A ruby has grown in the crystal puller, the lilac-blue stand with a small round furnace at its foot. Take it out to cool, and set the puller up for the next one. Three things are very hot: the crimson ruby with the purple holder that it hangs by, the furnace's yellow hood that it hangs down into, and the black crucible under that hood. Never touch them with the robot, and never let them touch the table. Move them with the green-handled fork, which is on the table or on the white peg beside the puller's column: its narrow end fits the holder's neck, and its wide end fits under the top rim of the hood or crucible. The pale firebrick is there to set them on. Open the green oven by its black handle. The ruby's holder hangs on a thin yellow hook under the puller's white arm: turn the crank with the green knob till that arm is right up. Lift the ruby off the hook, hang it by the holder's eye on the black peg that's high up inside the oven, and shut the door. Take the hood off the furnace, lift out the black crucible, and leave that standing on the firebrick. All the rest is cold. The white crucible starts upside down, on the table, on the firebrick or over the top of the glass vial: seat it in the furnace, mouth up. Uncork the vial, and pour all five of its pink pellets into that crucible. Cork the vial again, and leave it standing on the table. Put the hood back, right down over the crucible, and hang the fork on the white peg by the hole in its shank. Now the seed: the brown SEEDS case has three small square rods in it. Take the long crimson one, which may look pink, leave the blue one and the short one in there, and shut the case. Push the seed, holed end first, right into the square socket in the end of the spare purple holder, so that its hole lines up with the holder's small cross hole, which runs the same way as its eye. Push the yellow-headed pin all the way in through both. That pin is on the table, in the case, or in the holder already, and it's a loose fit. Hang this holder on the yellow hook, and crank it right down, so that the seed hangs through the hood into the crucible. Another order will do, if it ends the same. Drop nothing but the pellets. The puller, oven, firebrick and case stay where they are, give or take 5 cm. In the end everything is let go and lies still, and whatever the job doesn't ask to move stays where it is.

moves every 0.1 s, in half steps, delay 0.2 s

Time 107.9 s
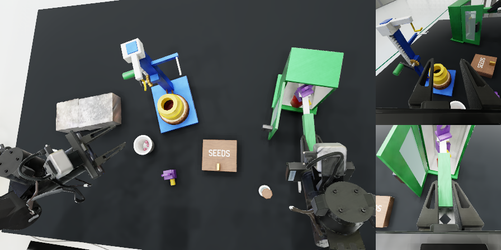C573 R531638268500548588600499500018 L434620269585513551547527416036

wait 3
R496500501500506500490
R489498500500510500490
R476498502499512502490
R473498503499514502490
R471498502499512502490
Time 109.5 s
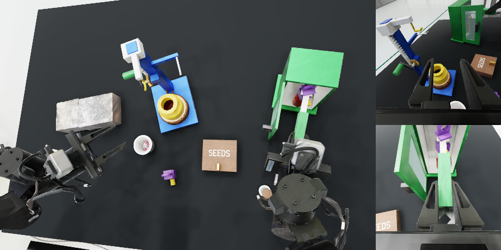C573 R526637269523548585597499474018 L434620269585513551547527416036

R494500500
hold
hold
hold
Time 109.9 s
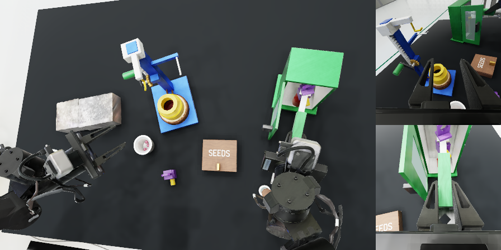C573 R525637269524548584596499473018 L434620269585513551547527416036

R499500504
R501498509
R503500516
R506502519
R508506518
R508506518
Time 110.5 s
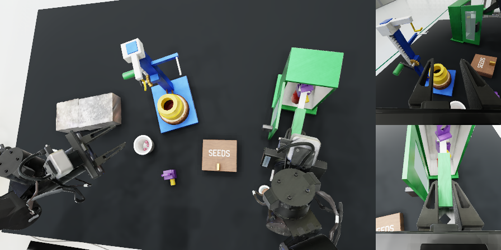C573 R524636271524547585596500473018 L434620269585513551547527416036

R508506518
R507506515
R505506515
R505506515
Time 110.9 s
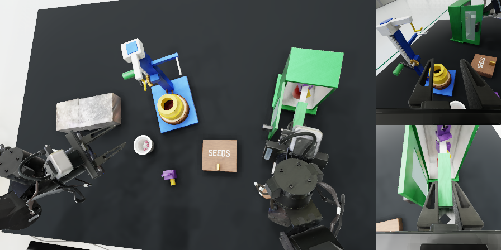C573 R526637275524548585596500473018 L434620269585513551547527416036

R505506515
R506506513
R504510508
R504514501499500497490
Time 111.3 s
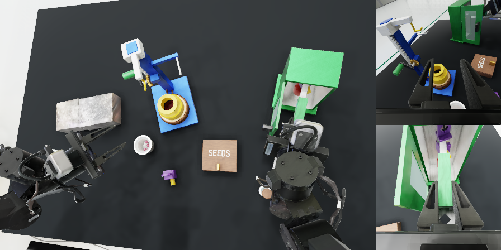C573 R526638277524548585596500473018 L434620269585513551547527416036

R503516499
R501518496
R503518499
R503518497
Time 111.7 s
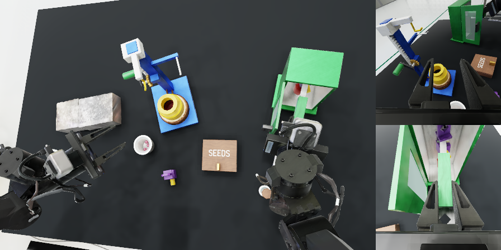C573 R526640278525547585596499473018 L434620269585513551547527416036

R501518496
R501514496
R501512496
R501510496
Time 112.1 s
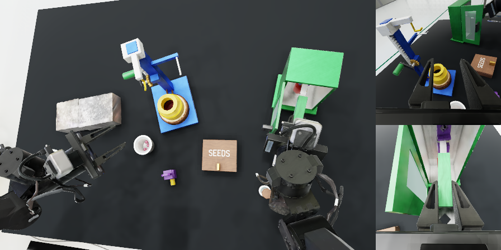C573 R527640278524546585596500472018 L434620269585513551547527416036

R501510496
R501510496
R501510496
R501506498
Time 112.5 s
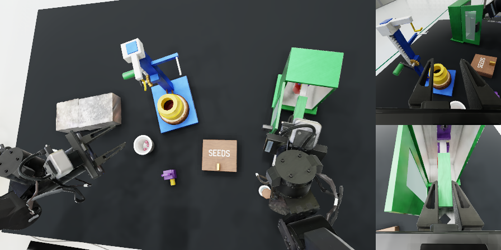C573 R527641278525546585596500472018 L434620269585513551547527416036

hold
hold
hold
hold
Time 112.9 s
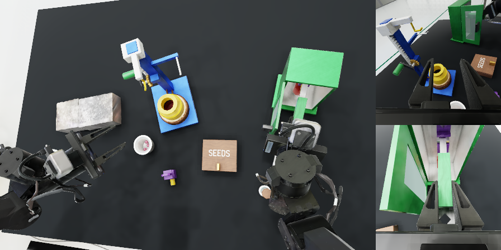C573 R527642278525547585596499472018 L434620269585513551547527416036

R498498493 L502516482502518505500
R496496488 L505534463504536512500
R493496483 L502556454504546518500
R490494480 L501564449505552521500
R489494477503500503490 L503564452503550520500
R490496475 L503560456502548518500
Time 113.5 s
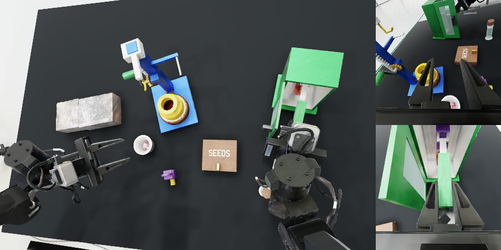C573 R526642276525548584596498472018 L435627260595520526518534408036

R490496469 L503548463501542515500
R486494463 L503542469499534515500
R491492450502496501490 L504528478498524510500
R494492440501494498490 L504520482498516506500
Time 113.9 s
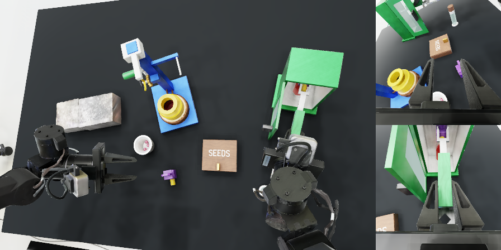C573 R525642270525548584596498472018 L435638251595531495482539409036

R509486422499484496490 L503510491499510502500
R517482412500472494490 L504506495499506502500
R514476409503462491490 L503502499
R502476411503456486490
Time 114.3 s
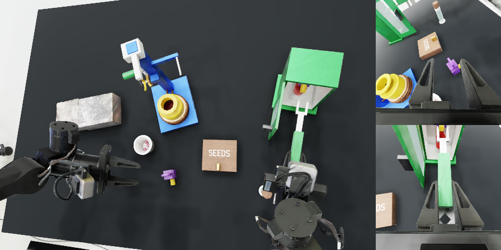C573 R524642257518549585598495482018 L435642248592535485471537412036

R483480424503456486490
R467480439504456489490
R442484455502450490490
R426488463500448489490
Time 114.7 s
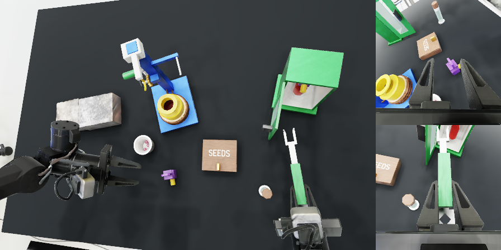C573 R523639241496549587598483513018 L436642248592536484471537412036

R406492472500446487490
R387496478498442487490
R373506488497442486490
R372510496497446486490
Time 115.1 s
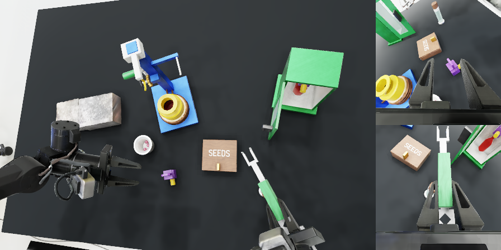C573 R508638234471551581584473547018 L436642248592535484471537412036

R373514505495452485490
R376514513495458485490
R381518518497462486490
R384520522498466489490
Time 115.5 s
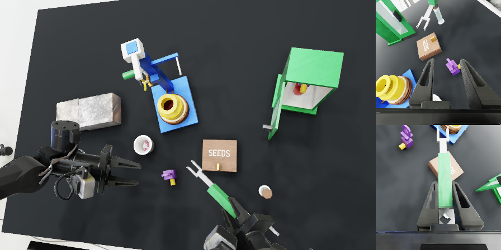C573 R484639234450557566559466573018 L436642248592535484471537412036

R398518525497474490490
R410516525497478490490
R425514524498484493490
R440510525499490496490
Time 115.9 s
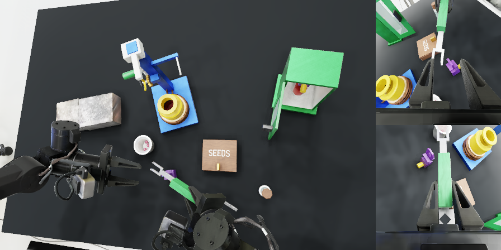C573 R463642239442562553539464585018 L436642248592535484471537412036

R450510520499492497490
R455508518499494497490
R469506514
R479504511500496500490
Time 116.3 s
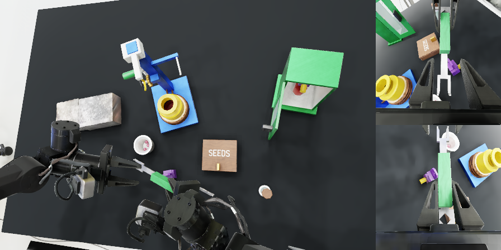C573 R452644243440564548531463588018 L436642248592535484471537412036

R490502505
R497500503
hold
hold
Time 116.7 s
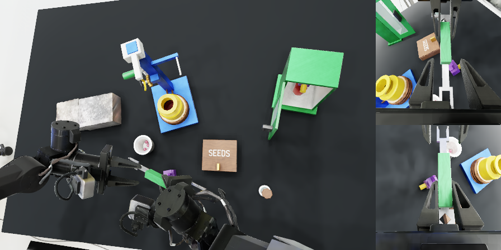C573 R448645245439564547529463588018 L436642248592535484471537412036

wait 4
L510504497
L518510496498498499500
L525514494
L526516492
L524514494
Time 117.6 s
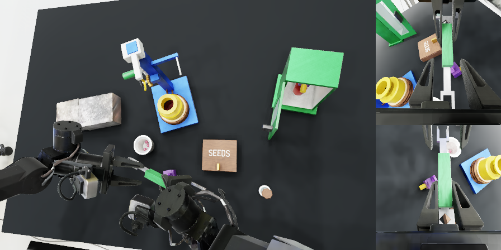C573 R448645245439564547529463588018 L438642248593535485471538412036

L512508496
L510508495
L512506496
L514508497
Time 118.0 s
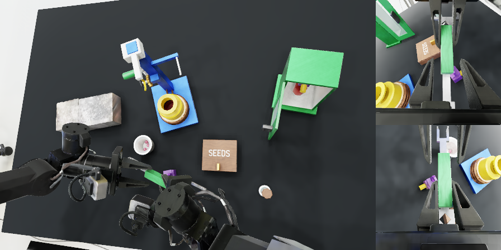C573 R448645245439564547529463588018 L442644247592535485471537412036

L514508497
L511508498
L510506497
L505504498
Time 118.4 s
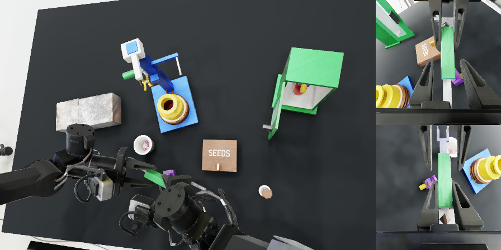C573 R448645245439564547529463588018 L444645247592535485471537412036

hold
hold
hold
L500502500500500500463
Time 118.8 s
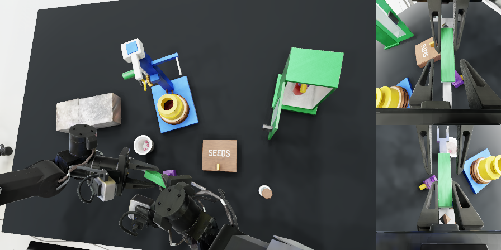C573 R448645245439564547529463588018 L445646246592535484471537412036

L500502500500500500463
L500500500500500500479
L500500500500500500483
L500500500500500500483
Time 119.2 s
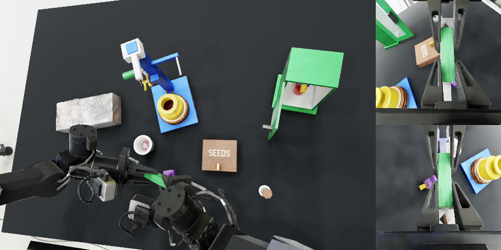C573 R448645245439564547529463588018 L445646246592535484471537412018

L500500500500500500483
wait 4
R500500500500500500520
R500502500498500499520
R503498497498500499515
R507496492
R516486485
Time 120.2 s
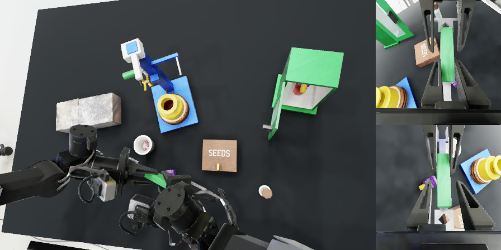C573 R448645245439564547529463588035 L445646246592535484471537412018

R525474479
R524464481501514504500
R520460486500526506500
R512468496498536510500 L488500504500498500490
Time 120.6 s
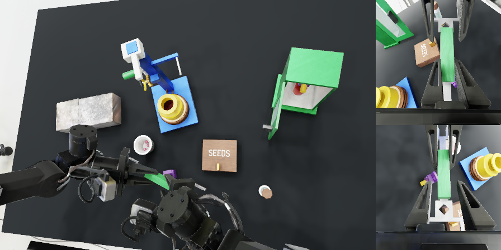C573 R452642243440564548531463588036 L445646246592535484471537412018

R509476510500546513500 L478498509500496500490
R513484517500546511500 L445504529494488504490
R514490516498542510500 L417504547491482507490
R518494519498540510500 L403510563484470514490
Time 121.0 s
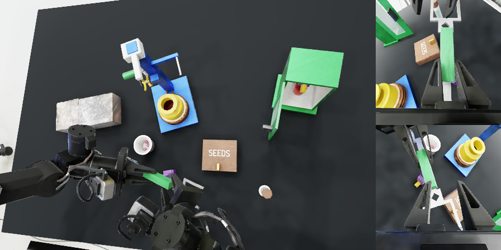C573 R456635245453560565559467574036 L443647247592535485472536411018

R520494522501538509500 L401512573482464515490
R528496529501544509500 L404516578482460515490
R533498531498548510500 L407522581479456516490
R541498538498554512500 L421522578479454516490
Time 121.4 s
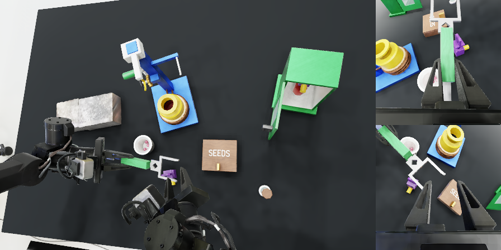C573 R461634250471558576581472551036 L425650258591542498488522403018

R551498546498560512500 L433520574480454514490
R558500551498564510500 L457516561483460511490
R561502554498564510500 L476514549484462509490
R563506555498560510500 L499508532488472504490
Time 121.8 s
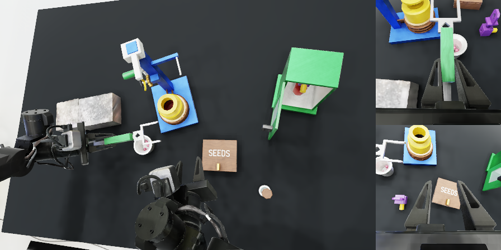C573 R470632257499557582598483513036 L411654272583552518518506402018

R566506554499556508500 L514502520495484502490
R566508554497554508500 L516502508497492501490
R564510553497552508500 L512502502
R571514558495550507500 L504502499
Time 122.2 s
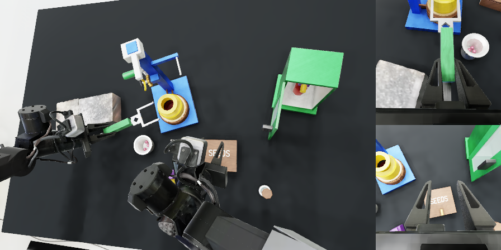C573 R483633267527559576595494470036 L410655279577557529536500407018

R576518560495550507500
R581518553498544506500
R578520543497534503500
R570512519497516501500
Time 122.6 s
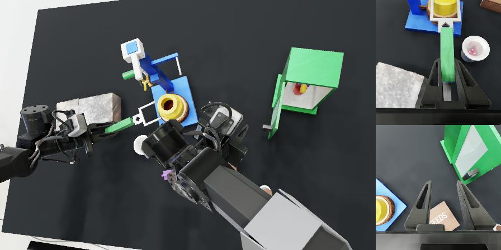C573 R497635278547563561579500439036 L411655279576557530536500407018

R560504498498502499500
R556498482500490500500
R556492480502484501500
R560492481504482501500
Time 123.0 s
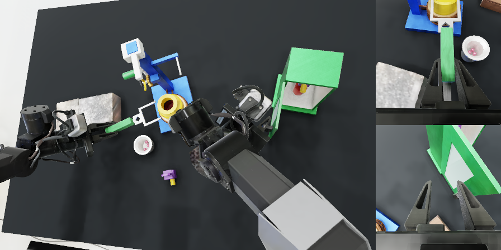C573 R509638282551565556574499433036 L411655279576557530536500407018

R565492485504482501500
R566494494504484501500
R564494504502484501500
R561496514502482501500
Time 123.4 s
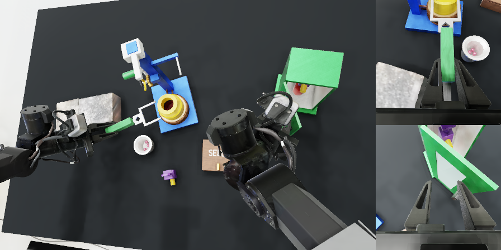C573 R519637280541565564584500446036 L411655279576557530536500407018

R558496521503484499500
R552496527503486499500
R542498532501486498500
R533498527501490498500
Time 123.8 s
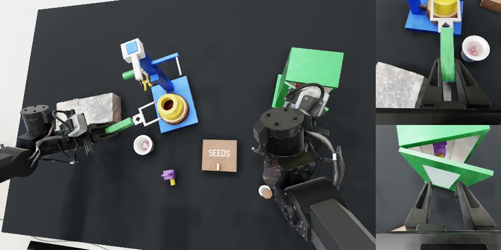C573 R528637284530565570592501460036 L411655279576557530536500407018

R524498522503494499500
R514502514500496500500
R509502510
R506502506
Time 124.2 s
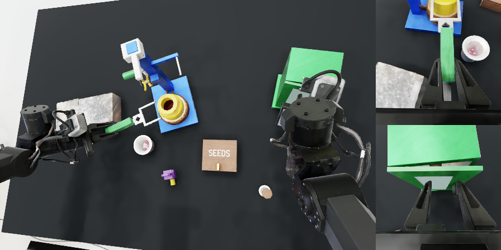C573 R533637288524564573595500468036 L411655279576557530536500407018

R504502501
R504502501
R504502501
R504502501
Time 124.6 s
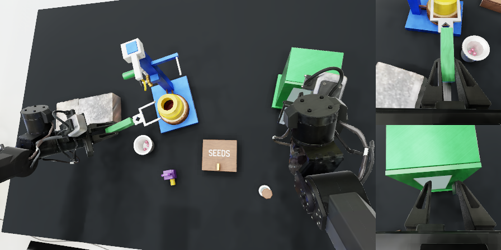C573 R533637289524565572595501468036 L411655279576557530536500407018

R504502501
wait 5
R496490488
R490480475499500502500
R463472467502488505500
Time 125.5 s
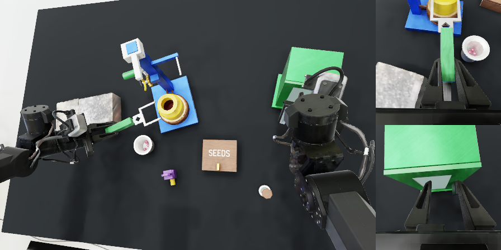C573 R534637289524565572595500468036 L411655279576557530536500407018

R438468465504476508500
R407478470505462515500
R384484479506452519500
R375492480506446519500
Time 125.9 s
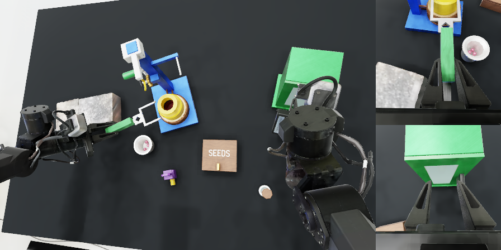C573 R527632284516564575597504477036 L411655279576557530536500407018

R371496481508446520500
R373498482506446519500
R373500482506446519500
R383498483504452518500
